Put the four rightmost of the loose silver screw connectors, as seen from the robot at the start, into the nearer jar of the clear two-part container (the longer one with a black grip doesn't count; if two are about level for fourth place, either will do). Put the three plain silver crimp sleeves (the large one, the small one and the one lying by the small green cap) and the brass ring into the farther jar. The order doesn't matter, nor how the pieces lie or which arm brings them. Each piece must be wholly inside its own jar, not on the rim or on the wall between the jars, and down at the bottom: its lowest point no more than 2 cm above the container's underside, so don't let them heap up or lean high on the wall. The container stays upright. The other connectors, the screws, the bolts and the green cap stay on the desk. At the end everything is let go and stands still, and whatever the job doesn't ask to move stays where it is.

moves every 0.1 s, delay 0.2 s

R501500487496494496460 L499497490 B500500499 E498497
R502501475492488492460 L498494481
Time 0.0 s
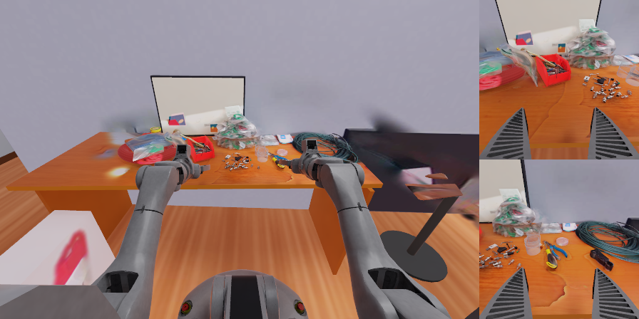C531 R562616439499543590600500501120e555595282 L449623435500548588600499501119e439596279 E500530

R506501469491486490460 L497495475
R507501468491485490460 L497496475
R507502468490485490460 L496496475
R510501468490486489475 L496496474
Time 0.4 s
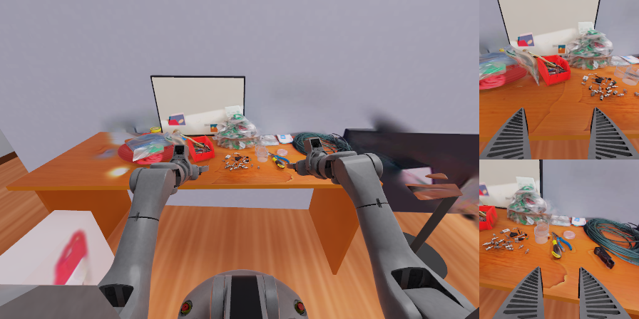C531 R562616428488554583597490521044e568595282 L449620428500548588600499501119e438598274 E500530

R509498469491486489492 L497496474
R509498470491486489500 L497496474
R510498470491486490500 L497496475
R511496470491486490500 L498496474
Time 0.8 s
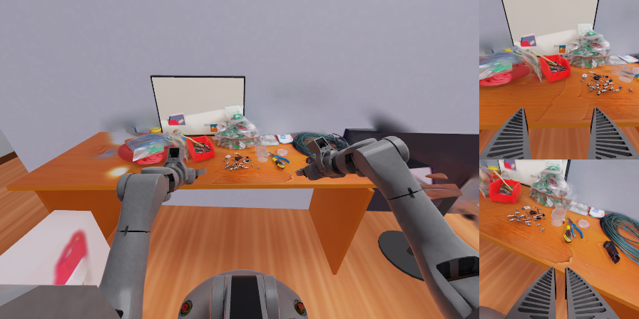C531 R563618415479567571588481543018e588589283 L447617418500548588600499501119e438600267 E500530

R511497471492486489500 L498496474
R511496471492486489500 L498496474
R510495472492486490500 L498496475
R510493473492486490500 L498495475
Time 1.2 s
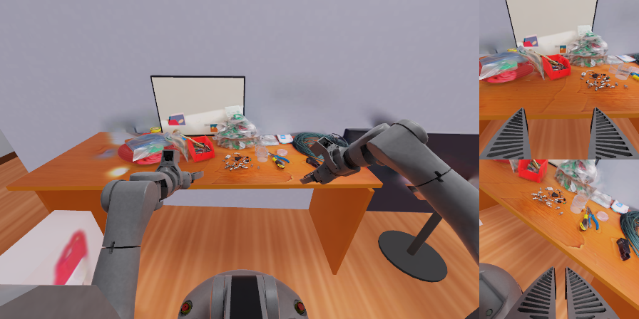C531 R564619401476579556574478563018e604578285 L446615408499548588600499501119e437602260 E500530

R509493473492485490500 L498495475
R509492474492485490500 L499495474
R509491475493486490500 L499496474
R510489477494486490500 L498496474
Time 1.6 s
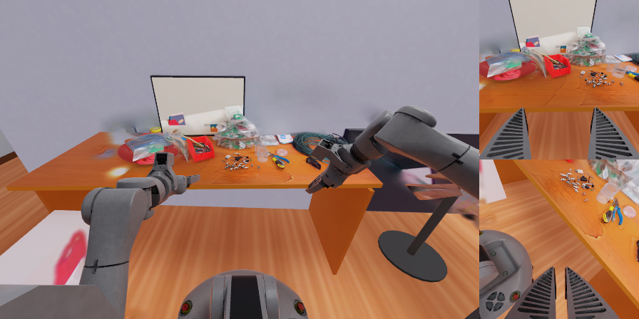C531 R566620388476589539555480581018e615565286 L445612399499548588600499501119e437603253 E500530

R508490476493486490500e515463506 L498496474
R508490476493486490500e512464507 L498495475
R508483480494486491500 L499495475
R507486479494485491500 L499495475
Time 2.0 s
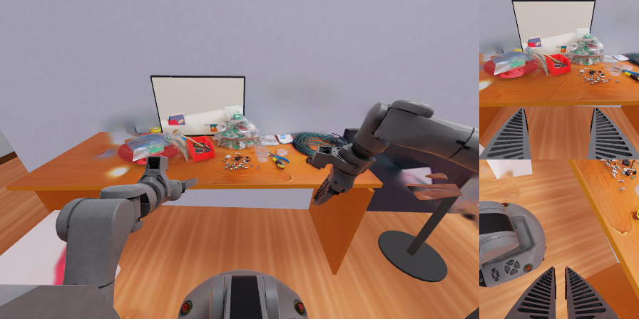C531 R568620374483596522534485593018e621553288 L444609389499548588600499501119e436603245 E500530

R504490479494486492500 L499496476
R503493482495488493500 L499497479
R502487490497491495500 L499498484
R501487499499495497500 L500500490
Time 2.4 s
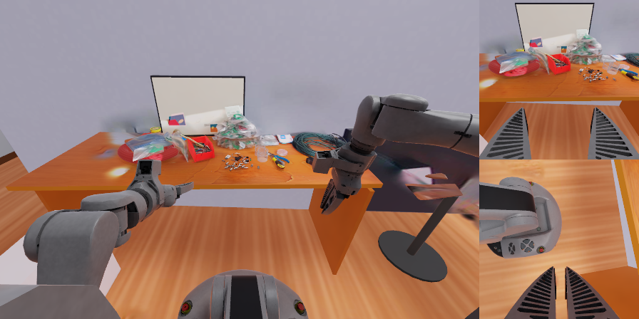C531 R571620363492599508514493599018e623544290 L443607380499548588600499501119e436603239 E500530

R500489500500496498500 L501500492
R500495494498495498500 L501499492
R500496492498495498500 L501498492
R499494496499496498500 L501499492
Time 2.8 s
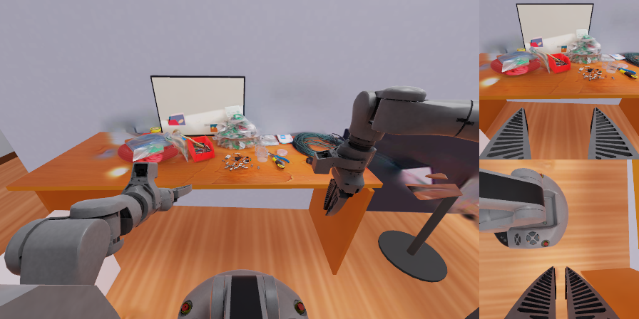C531 R571619360495600504507496600018e623536292 L443606377499548588600499501119e436603235 E500530

R499496495499496498500 L500499493
R499496495498496498500 L500500494
R499496495498497498500 L501500494
R499495498499497498500 L501499494
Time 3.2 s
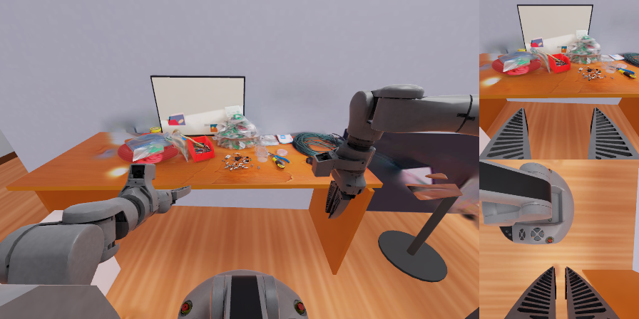C531 R572618357498600501501499600018e623532292 L442606374500547588600499501119e436603233 E500530

R499497498 L500500496
R498498500 L499500498
hold
hold
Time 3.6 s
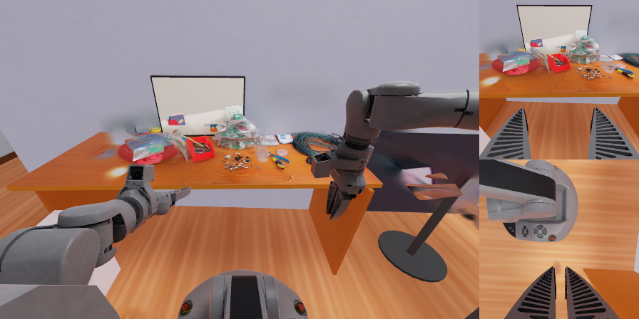C531 R572617357500600500499500600018e623530294 L443605373500547588600499501119e435602232 E500530

hold
B505502500
B509503500
B514504500
B518506500
B520507500
B521507500
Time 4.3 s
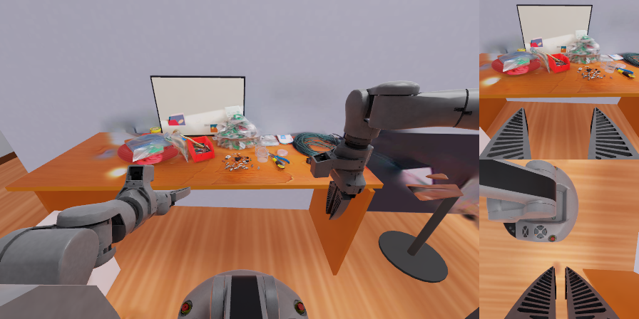C531 R571617357500600500499500600018e623530294 L443605373500548588600499501119e435602232 E500530

B521507500
B521507500
B521507500
B521507500
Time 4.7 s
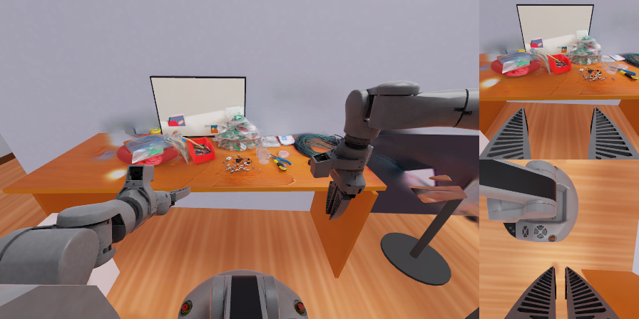C530 R573611361500600500499500600018e624524298 L444600378500548588600499500119e436597236 E500530

B521507500
B521507500
B521508500
B521508500
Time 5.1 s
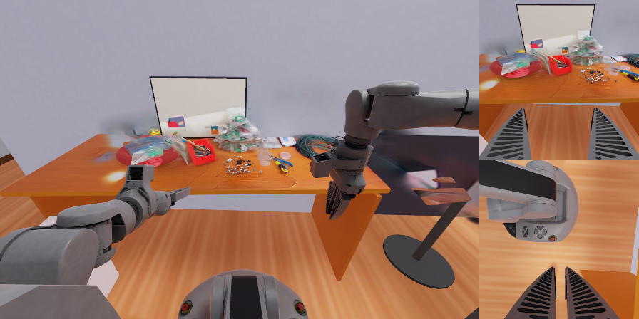C530 R571612356500600500498500600018e623525293 L442601372500548588600499501119e435598230 E500530

B521508500
B521507500
B521507500
B521507500
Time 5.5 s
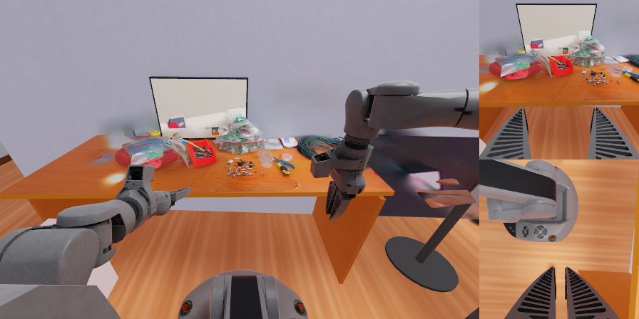C530 R573613360500600500499500600018e624526297 L444601377500548588600499500119e435598236 E500530

B521507500
B521507500
B521507500
B521507500
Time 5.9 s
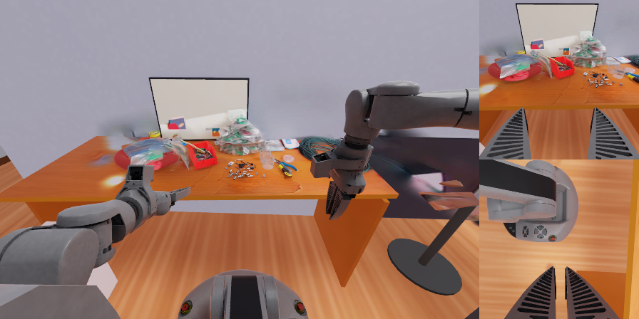C530 R571614359500600500498500600018e623527297 L442602374499548588600499502119e436599232 E500530

B521508500
B521508500
B521508500
B521507500
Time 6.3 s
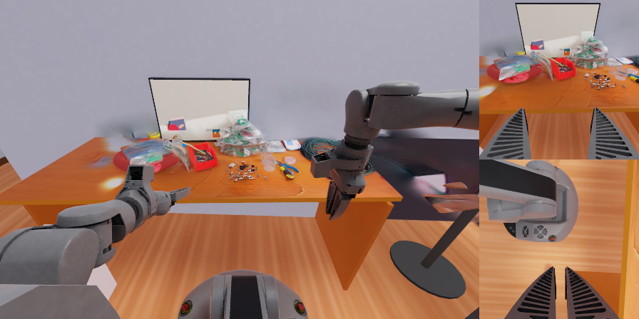C531 R572614359500600500499500600018e623527296 L443603376500548588600499500119e435599235 E500530

B521507500
B521507500
B521507500
B521507500
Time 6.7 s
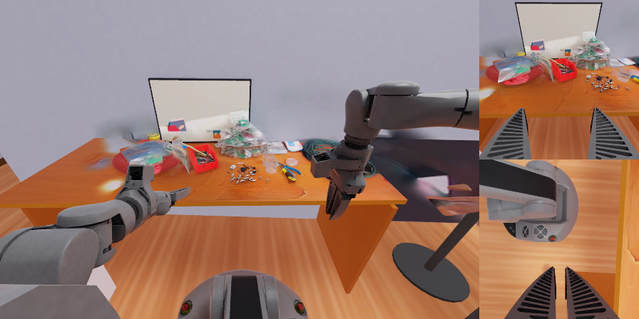C530 R571610359500600500499500600018e623523296 L443599376500548588600499500119e435596234 E500530

B521507500
B521508500
B521508500
B521508500
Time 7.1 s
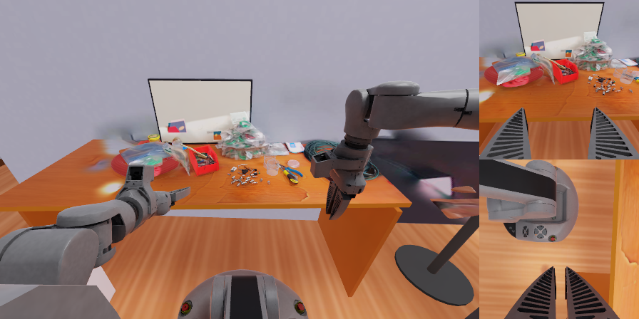C530 R571614360500600500499500600018e622527297 L442603377500548588600499500119e434600235 E500530

B521507500
B521507500
B520507500
B520507500
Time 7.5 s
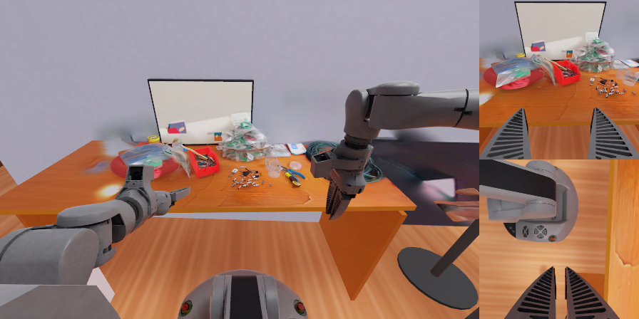C530 R572615362500600500499500600018e624528299 L444604378500548588600499501119e436600236 E500530

B520507500
B521507500
B521507500
B521508500
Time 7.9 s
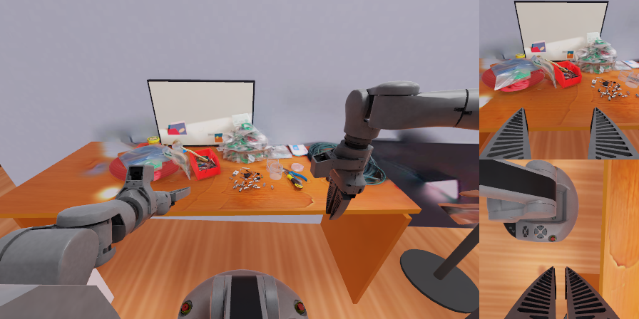C530 R569611359500600500499500600018e621524296 L441600376500548588600499500119e433596234 E500530

B521508500
B521508500
B521507500
B521507500
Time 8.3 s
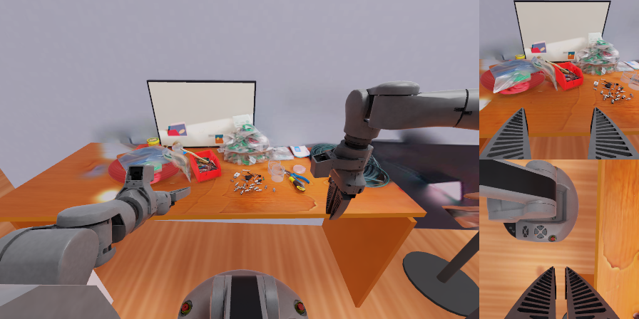C530 R570614360500600500499500600018e621526297 L441602376500548588600499501119e434599235 E500530

B521507500
B521507500
B521507500
B521507500
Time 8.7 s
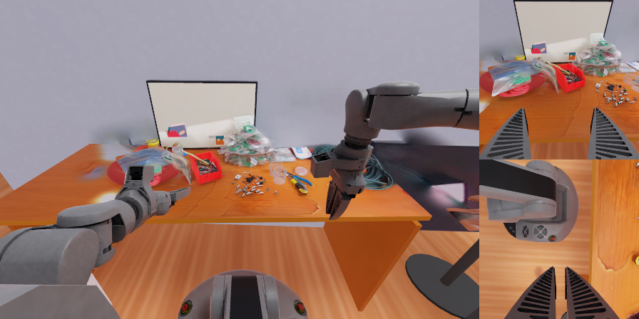C530 R576616359500600500498500600018e628529297 L448604375500548588600499501119e441601234 E500530

B521508500
B521508500
B521508500
B521507500
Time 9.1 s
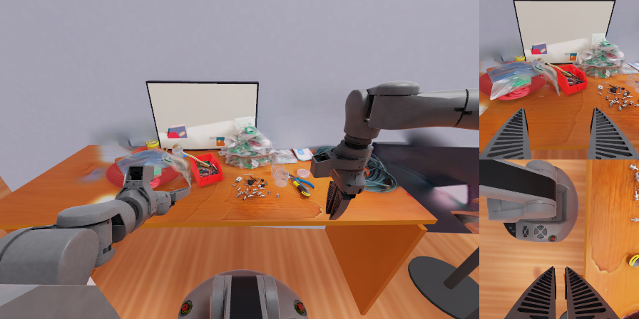C530 R571615361500600500498500600018e622527298 L442603376499548588600499501119e435600235 E500530

B521507500
B521507500
B521507500
B521507500
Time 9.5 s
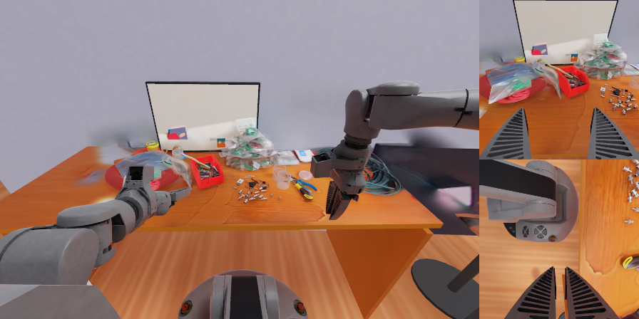C531 R572616358500600500499500600018e623528295 L444604375500548588600499500119e435601233 E500530

B521507500
B521508500
B521508500
B521508500
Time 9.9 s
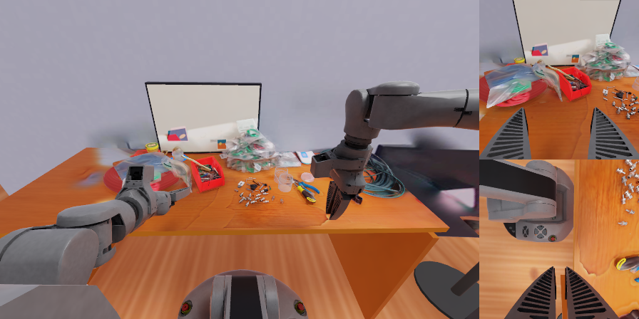C530 R571613361500600500499500600018e622526299 L442602378500548588600499501119e435599236 E500530

B521507500
B521507500
B521507500
B521507500
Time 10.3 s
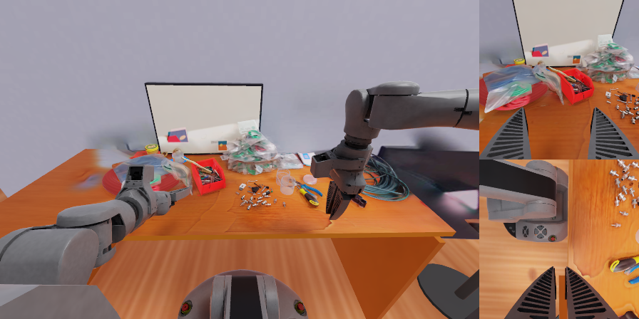C530 R572614357500600500499500600018e623527295 L443603375500548588600499500119e434600233 E500530

B521507500
B521507500
B521508500
B521508500
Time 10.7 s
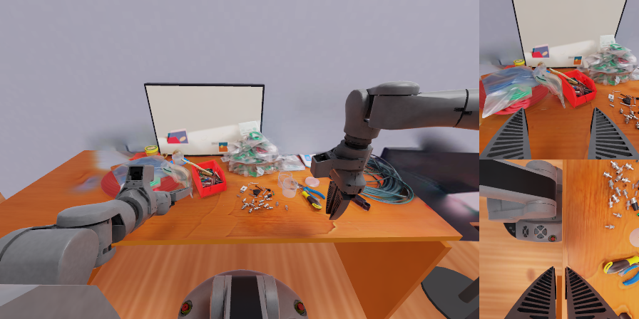C530 R571617363500600500499500600018e622530300 L442606380500548588600499500119e434602238 E500530

B521508500
B521507500
B521507500
B521507500
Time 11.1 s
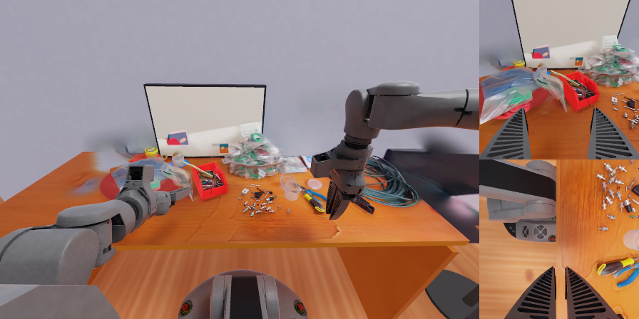C530 R571613360500600500500500600018e622525297 L443601378501548588600499499119e434598237 E500530

B521507500
B521507500
B521507500
B521507500
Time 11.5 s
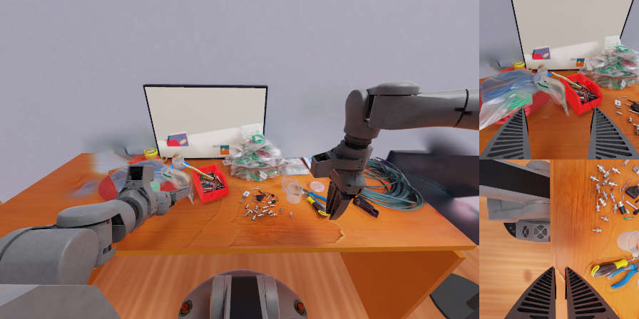C531 R573614356500600500499500600018e624526293 L444602372500548588600499501119e436599231 E500530

B521508500
B521508500
B521508500
B521507500
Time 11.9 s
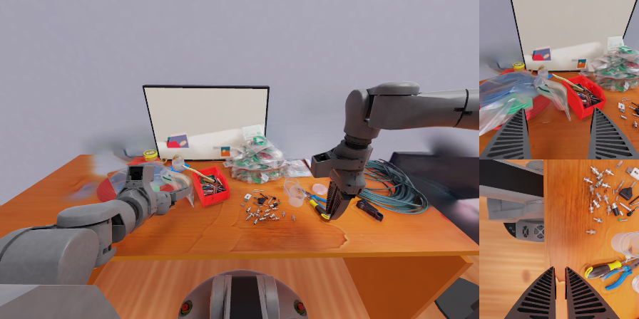C531 R574612358500600500499500600018e625525295 L445601375500548588600499500119e437597233 E500530

B521507500
B521507500
B521507500
B521507500
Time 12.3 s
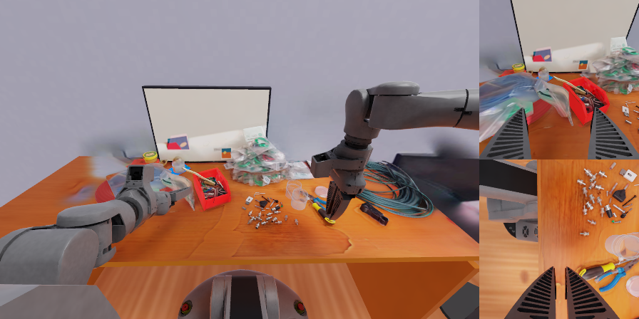C530 R570613361500600500498500600018e621526298 L441602377500548588600499501119e434598235 E500530

B521507500
B521508500
B521508500
B521508500
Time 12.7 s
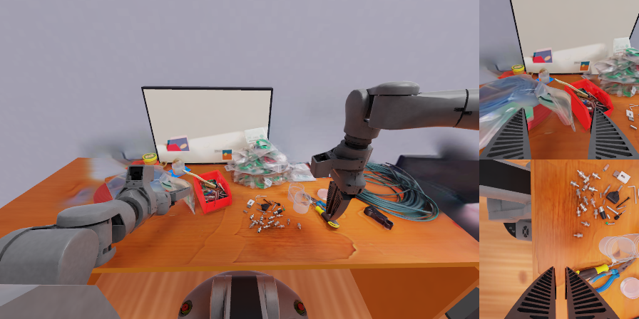C530 R570611359500600500499500600018e621523296 L441599376500548588600499500119e433596234 E500530

B521507500
B521507500
B521507500
B521507500
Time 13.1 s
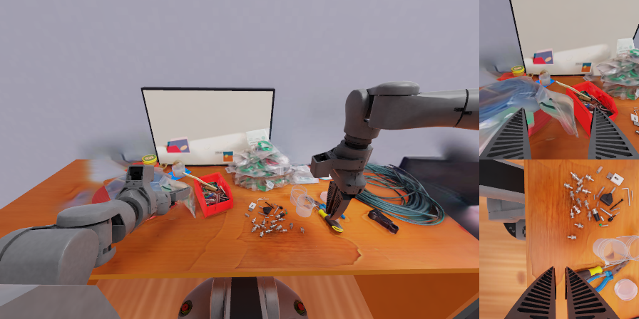C530 R573614359500600500499500600018e624527296 L445603377501548588600499500119e436600235 E500530

B521507499
B521507500
B521507500
B521508500
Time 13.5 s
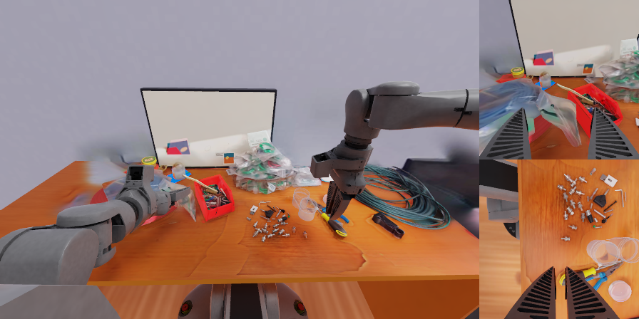C531 R575617362500600500499500600018e626530299 L446605379501548588600499500119e438602238 E500530

B521508500
B521508500
B521507500
B521507500
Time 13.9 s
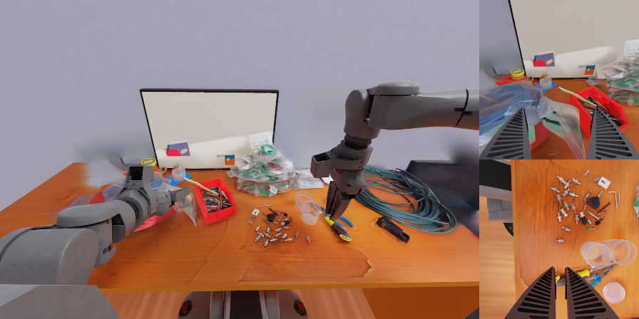C530 R573612358500600500498500600018e625525295 L444601374500548588600499501119e437598232 E500530

B521507500
B516506500
B511505500
B507503500
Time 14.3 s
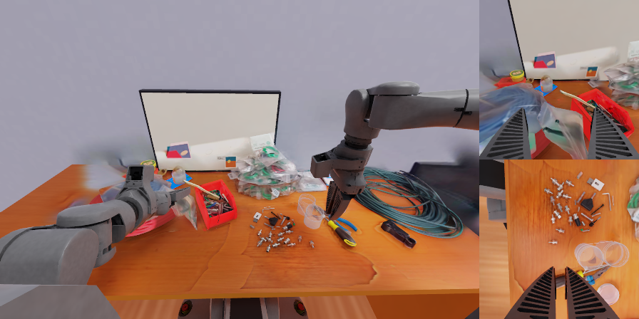C531 R576614357500600500499500600018e627527294 L447602375501548588600499500119e438599233 E500530

hold
hold
hold
hold
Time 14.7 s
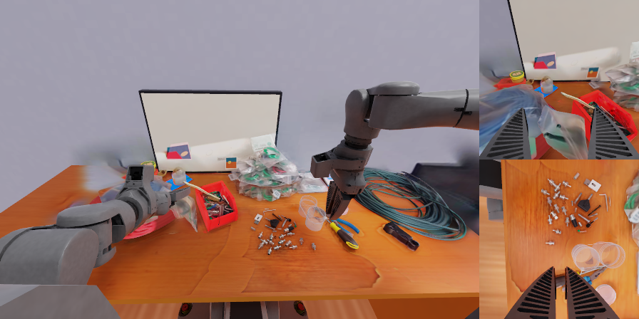C530 R570615358500600500500500600018e621528295 L442603376501548588600499500119e433600234 E500530

R490510499500492500500
R479521498500484500500
R484517498500488500500
R491510498500487500500e499491502
R493508500501483500500e501487500
R489501506502480501500
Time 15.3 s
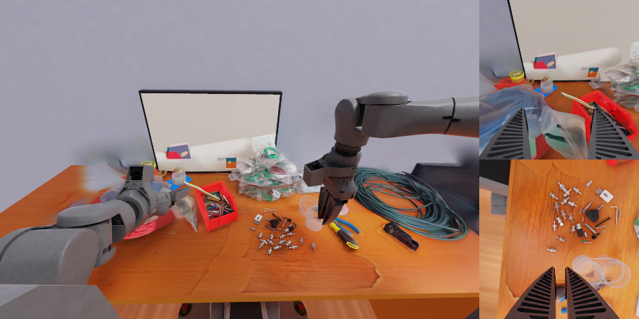C530 R565621356500600499484501599018e620529296 L442603376501548588600499500119e433600234 E500530

R490503505501480501500
R491507502501480500500
R491508499500480500500e497489505
R491509498500480500500e496487506
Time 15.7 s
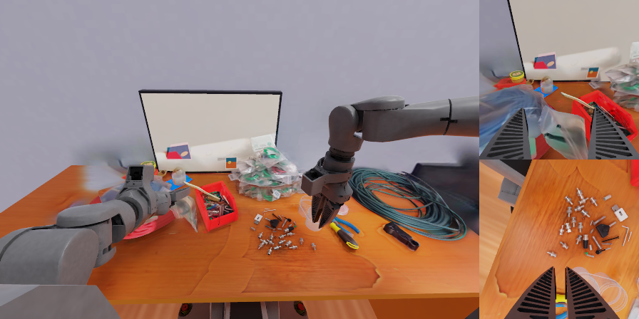C530 R561623357499600500458500591018e620526297 L442603376501548588600499500119e433600234 E500530

R490502506502480500500
R491505505501480500500
R491508501500480500500
R491510500500479500500e494491508
